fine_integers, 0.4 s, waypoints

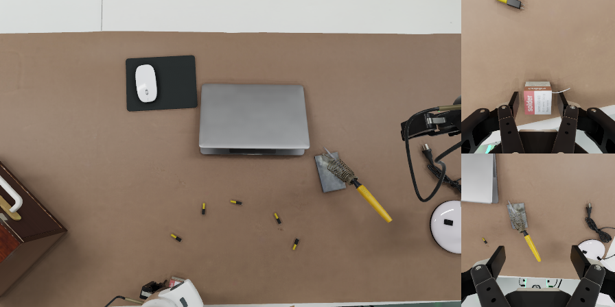R 553 -385 311, -6 -1 -100, 7 -100 1, 88. L 195 141 28, 0 -1 -100, -26 -96 1, 56. Camera 451 4 866, 12 -2 -99, -2 -100 2
55317,-38480,31127,31279,1114,-1010,8780,19481,14078,2816,31066,-4152,-59,5628

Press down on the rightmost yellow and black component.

55316,-38482,31130,31279,1114,-1009,8780,19493,14264,4673,31133,-4178,-45,5568
